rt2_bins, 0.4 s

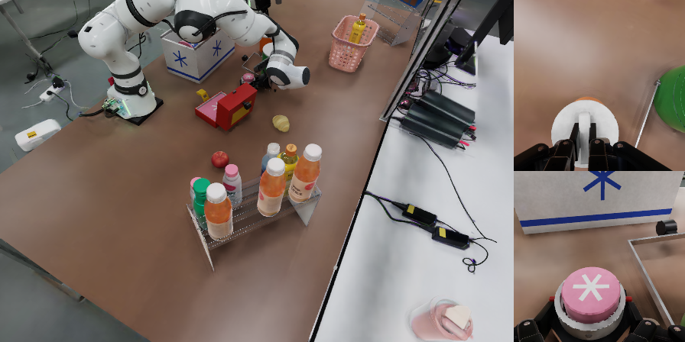R 328 -127 15, -83 15 -54, 18 98 0, 78. L 272 170 139, 21 13 -97, 50 -87 0, 13. Camera 867 -1152 877, -24 54 -81, 88 47 5

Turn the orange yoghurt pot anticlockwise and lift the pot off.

0 128 128 128 128 128 128 143 128 129 117 127 128 127 255
